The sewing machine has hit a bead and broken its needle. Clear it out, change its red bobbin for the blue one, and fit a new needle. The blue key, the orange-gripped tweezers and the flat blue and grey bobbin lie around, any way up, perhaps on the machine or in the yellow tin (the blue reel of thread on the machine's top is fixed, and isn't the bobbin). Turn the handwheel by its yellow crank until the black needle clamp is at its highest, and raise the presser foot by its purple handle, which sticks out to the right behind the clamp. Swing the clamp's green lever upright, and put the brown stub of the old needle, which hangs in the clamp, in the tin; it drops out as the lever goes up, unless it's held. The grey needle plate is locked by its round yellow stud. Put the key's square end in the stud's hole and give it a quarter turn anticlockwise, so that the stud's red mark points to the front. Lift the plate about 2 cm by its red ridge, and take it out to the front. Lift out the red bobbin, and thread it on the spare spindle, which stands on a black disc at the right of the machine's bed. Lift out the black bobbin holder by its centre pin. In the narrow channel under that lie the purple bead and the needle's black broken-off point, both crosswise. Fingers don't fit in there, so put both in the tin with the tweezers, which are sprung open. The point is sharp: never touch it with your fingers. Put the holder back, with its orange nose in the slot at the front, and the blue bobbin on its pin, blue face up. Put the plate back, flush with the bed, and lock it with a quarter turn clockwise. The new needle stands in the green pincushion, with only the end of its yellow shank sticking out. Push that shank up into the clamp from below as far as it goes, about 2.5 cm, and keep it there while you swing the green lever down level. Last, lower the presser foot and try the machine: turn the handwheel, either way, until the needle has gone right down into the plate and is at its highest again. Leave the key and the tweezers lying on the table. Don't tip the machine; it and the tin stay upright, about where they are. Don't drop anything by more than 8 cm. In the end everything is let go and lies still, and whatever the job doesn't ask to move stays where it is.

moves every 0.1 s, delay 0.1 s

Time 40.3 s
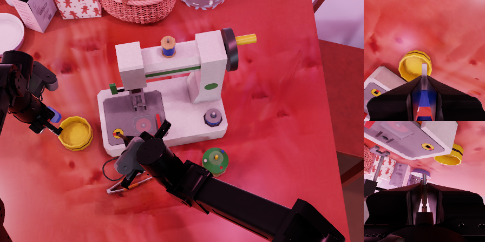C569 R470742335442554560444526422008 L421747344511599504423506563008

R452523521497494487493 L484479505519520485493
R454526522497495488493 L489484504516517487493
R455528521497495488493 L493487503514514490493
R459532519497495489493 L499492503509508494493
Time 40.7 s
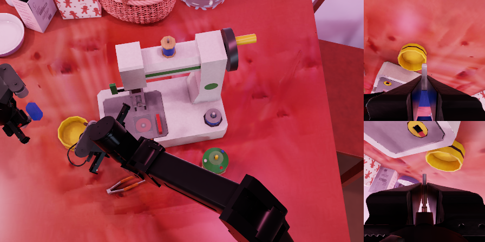C569 R450749345446564555454532417008 L414741345530594519438504578008

R464535517497495489493 L502494503505504497493
R476532511497496491493 L504496502503502498493
R486529506498497494493 L503497502502501499493
R493517502499499497493 L503497502
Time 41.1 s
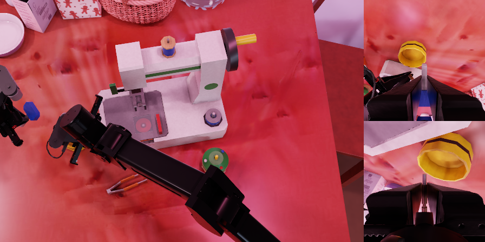C569 R437759351451571551461535415008 L413740345533592522442502581008

R496509499 L503497502
R498505498 L503497502
R498505498 L503497502
R499505499 L502497502
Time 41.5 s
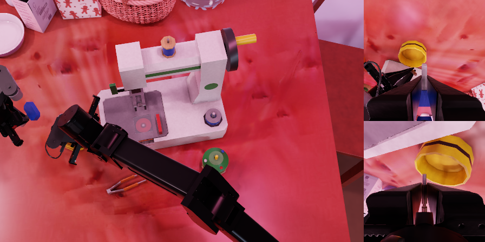C569 R436762352452572551462535414008 L414740345533592522442502581008

R499505499 L502497502
R499505499 L502497502
R498505498 L502497502
R499505499 L502497502
R499505498 L502497501
R499504499 L501498501
R499504499
R499504499
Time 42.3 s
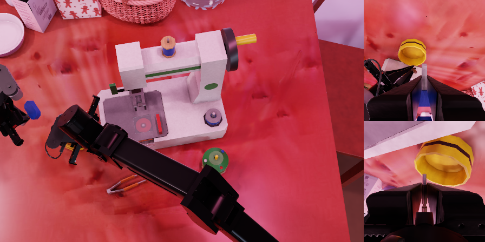C569 R436762352452572551462535414008 L414739345534591523442501582008

R499505498
R499505498
R499505498
R499504498
R499505499
R500504499
R500503499
R499502499
hold
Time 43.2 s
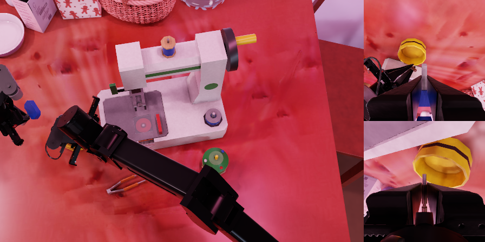C569 R436763352452572550462535414008 L414739346534591523442501582008

hold
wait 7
R501505500
R501510500
R501512501
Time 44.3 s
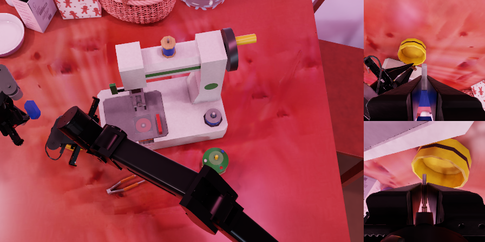C569 R436764351453572550462535414008 L414739346534591523442501582008

R500511501
R499510502
R499509502
R500506501
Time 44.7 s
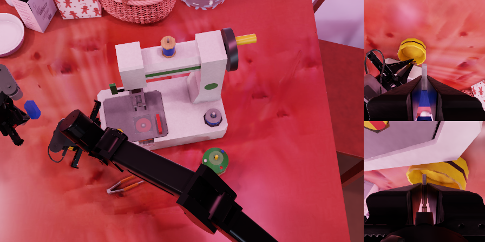C569 R436768351453573550463535414008 L414739346534591523442501582008

R500502501
hold
hold
hold
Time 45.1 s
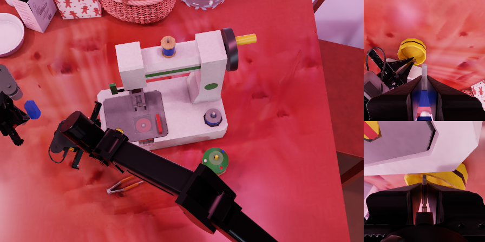C569 R436769351453572550463535414008 L414739346534591523442501582008

hold
hold
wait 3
R500500499
R500500499500500500514
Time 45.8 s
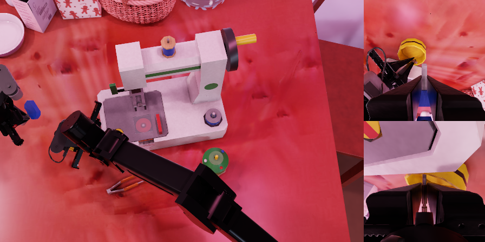C569 R436770351452572550462535414008 L414739346534591523442501582008

R499499499500500500511
R499498499500500500507
R499498499
hold
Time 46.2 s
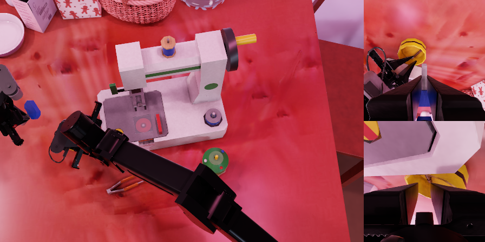C569 R436770351452572550462535414018 L414739346534591523442501582008

hold
R502489496
R504477494
R511470491
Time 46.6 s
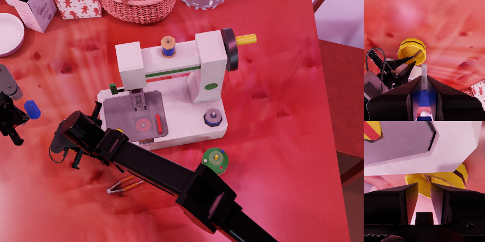C569 R437768351453573550463535414018 L414739346534591523442501582008

R517469489500502502500
R533476487500508504500 L511492499503503493493
R544479487501512507500 L523483498505506487493
R549479490503515510505 L542486496509511479493
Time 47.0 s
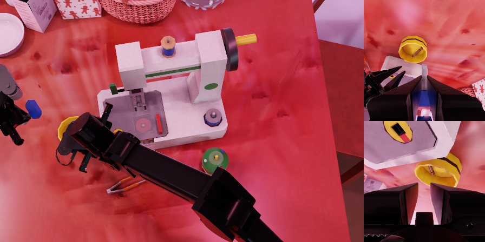C569 R447759346454572552458533416018 L416738346539589524443502582008

R550478493503516511505 L556495495511514474492
R551479494503516511505 L563503496512515472493
R552480495503516511500 L562506498513515472493
R552482495502516511500 L560509499513514473493
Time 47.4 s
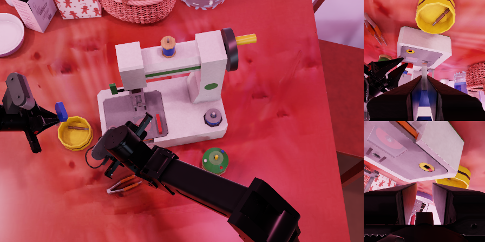C569 R468753342458566562439529427023 L437738344569568525459507591008

R552483495502516511500 L558512500513513474493
R553484495502516511500 L551516502512511476492
R554484494503516510500 L545517503511510478493
R554485495503516510500 L531516504508507485493
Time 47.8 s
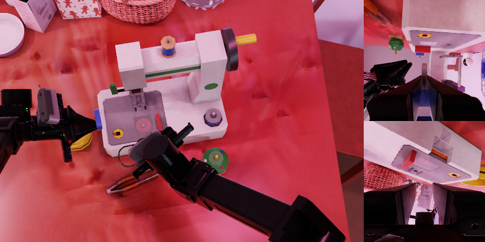C569 R489749339464561571422522441023 L458745343590538520477504597008

R554485495503516510500 L521515505506504491493
R555486495502517511500 L509514504503501496493
R555487494502517511500 L504514502
R552488495502517510500 L501508500
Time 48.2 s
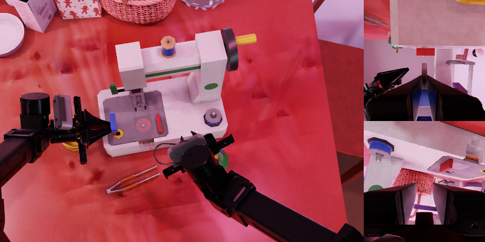C569 R510744337472555579410513459023 L465751344595527517482501598008

R549490495502516510500 L501503499
R539493496501513508500
R529495496501511506500
R515496497501506503500
